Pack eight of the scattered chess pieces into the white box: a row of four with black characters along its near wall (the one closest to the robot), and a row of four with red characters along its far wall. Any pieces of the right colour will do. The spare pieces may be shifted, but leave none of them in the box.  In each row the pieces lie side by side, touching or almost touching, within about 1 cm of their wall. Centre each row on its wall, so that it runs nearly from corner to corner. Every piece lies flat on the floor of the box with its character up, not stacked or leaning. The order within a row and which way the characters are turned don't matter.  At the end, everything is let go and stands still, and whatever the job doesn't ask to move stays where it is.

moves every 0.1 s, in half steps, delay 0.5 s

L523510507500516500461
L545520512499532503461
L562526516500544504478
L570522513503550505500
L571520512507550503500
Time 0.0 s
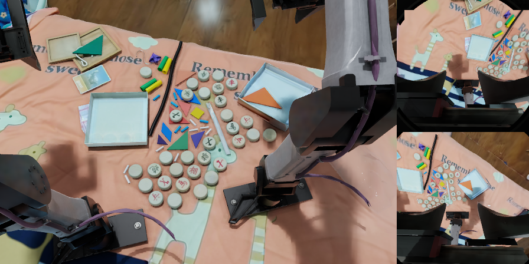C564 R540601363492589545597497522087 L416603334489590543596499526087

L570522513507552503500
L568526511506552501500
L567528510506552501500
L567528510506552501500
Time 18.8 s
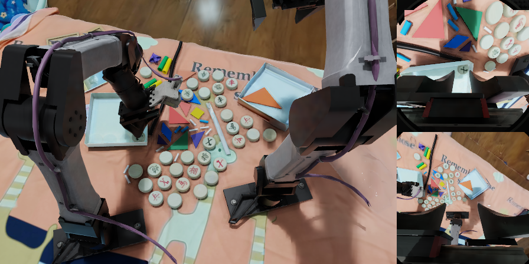C564 R540601363492589545597497522087 L463670337532592476509472405040

L530492443515462498500
L526492444511466498500
L523492450511464498500
L517500456512462500500
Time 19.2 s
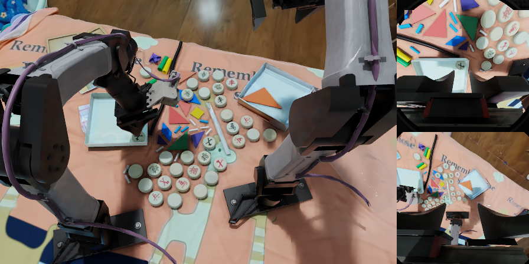C564 R540601363492589545597497522087 L465662334534594491514485402040

L516504450511464503500
L507498470508468502500
L500502481508470502500
L499508487509472504500
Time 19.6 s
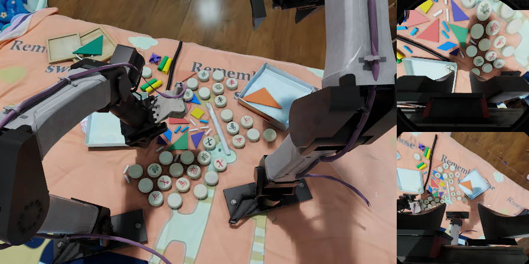C564 R540601363492589545597497522087 L470662325537593503526492404040

L498508485509476504500
L496506490509478504500
L497504495509480504500
L497502495509480504500
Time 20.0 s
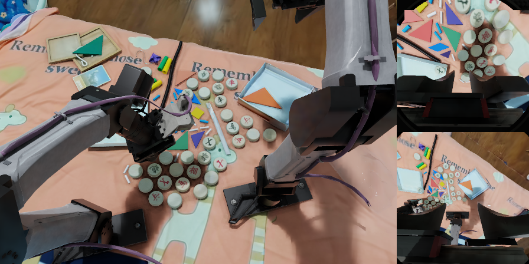C564 R540601363492589545597497522087 L474663318538592512537496407040

L496502498510482501500
L496502498510482501500
L496500500508484502500
L493496504508486502500
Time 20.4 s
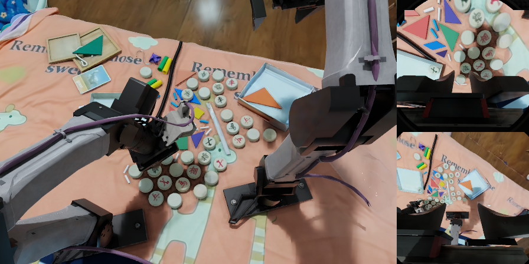C564 R540601363492589545597497522087 L476666314536592517544499410040

L492492510508488502500
L492492510508492502500
L493492511507494503500
L495492510507494503500
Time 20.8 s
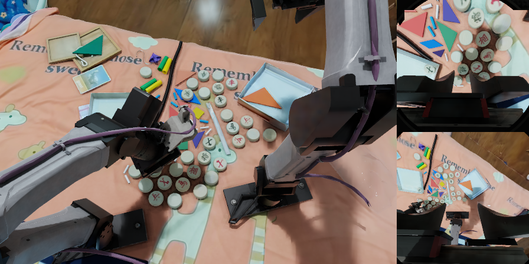C564 R540601363492589545597497522087 L477668312536591520549500413040

L495492510508494502500
L495492510508494502500
L493492511508494502500
L492492510507494503500
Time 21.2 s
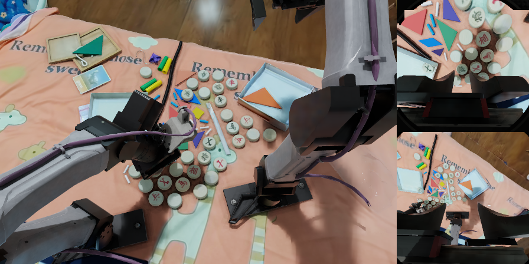C564 R540601363492589545597497522087 L476668312535591521551501414040

L492492510507494503500
L493492511508494502500
L493492511507494503500
L494492509507494503500
L487504506499492503504
L483516503492492505500
L482516502492492505500
L488518503492494505500
L493516507495496503500
L494514506497496502500
L494510509499496503500
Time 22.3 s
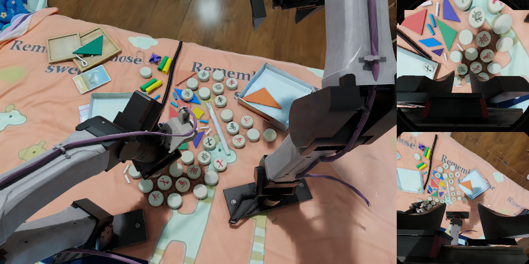C564 R540601363492589545597497522087 L476669312534592521551500414042

L495510508498496504500
L494510506
L494508509
L495506510501496502500
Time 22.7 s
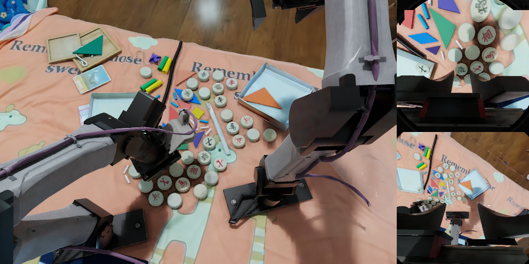C564 R540601363492589545597497522087 L475673311531594515552496415043

L493508507
L494506506
L495502508
L494500509
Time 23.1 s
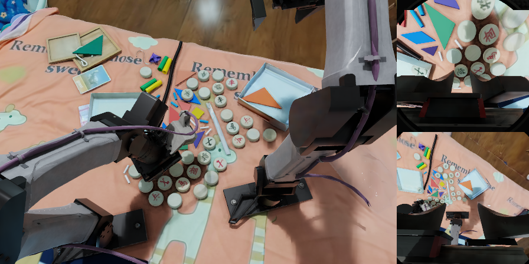C564 R540601363492589545597497522087 L475675311530595513553495415043

L493500507
L493498507
L493498507
L493498507
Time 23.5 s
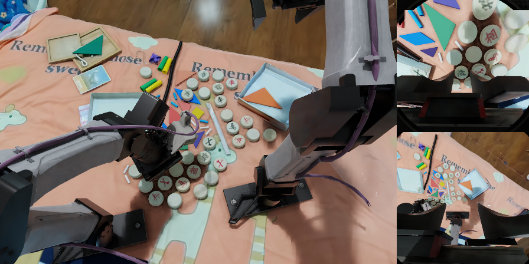C564 R540601363492589545597497522087 L475676311529595512553494415043

L493498507
L493498507
L495498508
L497498507
L499498506
L498498504
L498498504
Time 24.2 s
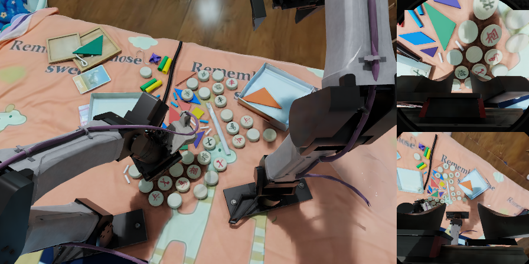C564 R540601363492589545597497522087 L475677311529595512553494416043

L498498504
L498498504
L498498504
L498498504
L498498504
L498498504
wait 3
L501498502500500500460
L501498502500500500460
L500498500500500500465
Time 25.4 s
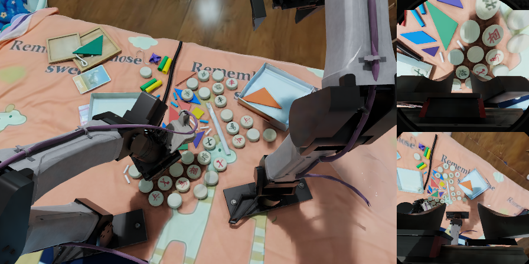C564 R540601363492589545597497522087 L474677311529595513554495416043

L501498502500500500465
L501498502500500500465
L502486503505500497490
L503472505508500495490
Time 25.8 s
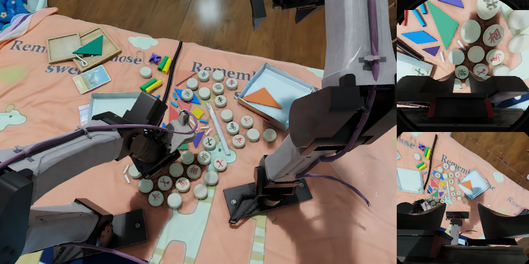C564 R540601363492589545597497522087 L474676312529595513554495416036

L504454502515500490490
L502446499517500489490
L484448520506512494490
L466458536490524499490
L475464546487530499490
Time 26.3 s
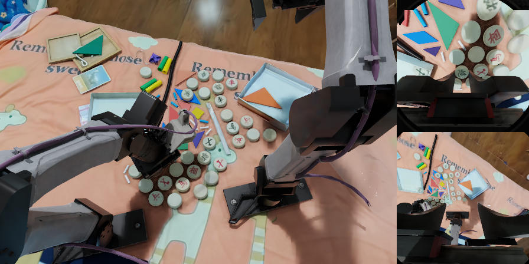C564 R540601363492589545597497522087 L474675312529594515554496416036

L481466559490540495490
L475474563487546494490
L477480562489542493490
L475486565490544492490
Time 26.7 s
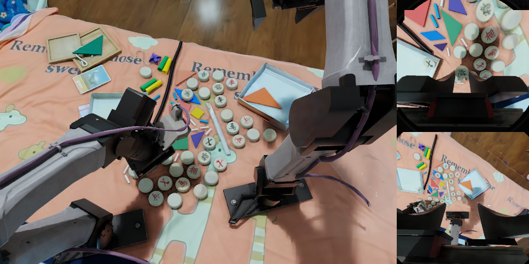C564 R540601363492589545597497522087 L471668313531593519555499416036

L474488561490542492490
L475492563492540491490
L488494548496532490490
L492500540497526492490
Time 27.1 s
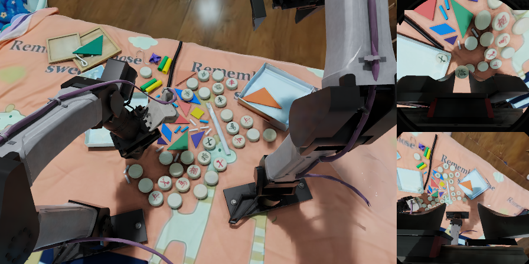C564 R540601363492589545597497522087 L463664321530595505544490411036

L494504532496522493490
L493508530493520493490
L494508528492518495490
L497506525495514496490
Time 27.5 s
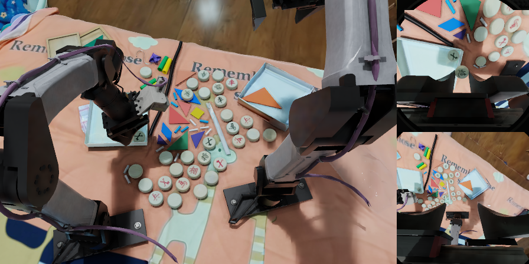C564 R540601363492589545597497522087 L457664329530595492529483406036

L496506524495512496490
L494504520493510497490
L492506521494510499490
L494506520494510499490
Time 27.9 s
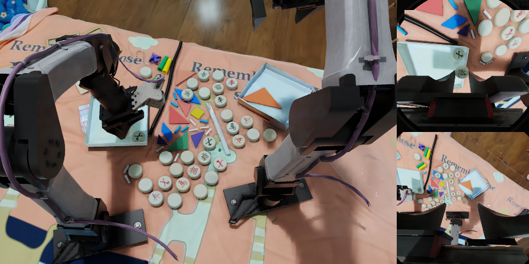C564 R540601363492589545597497522087 L454665333530594486519479404036

L497504514496508498490
L499502510
L503500508
L504500507
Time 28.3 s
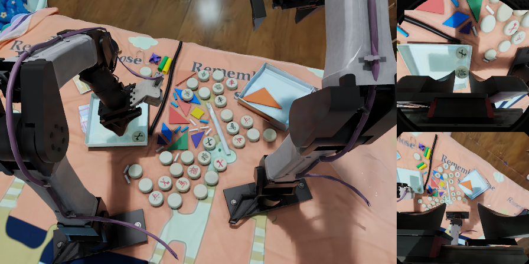C564 R540601363492589545597497522087 L453666335530594482513477404036

L504500507
L504500507
L504500507
L504500507
